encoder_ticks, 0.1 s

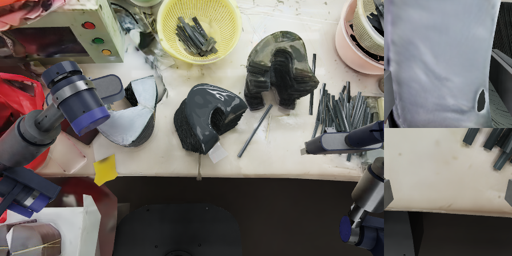R joints 118 -68 -69 -104 14 138 -4, 416 -478 88, -1 -1 -100, 1 -100 1, 90. L joints 27 90 -50 -80 -28 128 -77, 549 196 202, 20 17 -97, 34 -94 -9, 55. Camera 308 -52 845, 25 -2 -97, -3 -100 2
3389,1277,1267,861,2207,3624,2002,90,2354,3076,1483,1133,1727,3507,1168,55

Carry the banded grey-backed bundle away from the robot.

3389,1277,1267,861,2207,3624,2002,89,2354,3068,1486,1145,1728,3488,1178,15
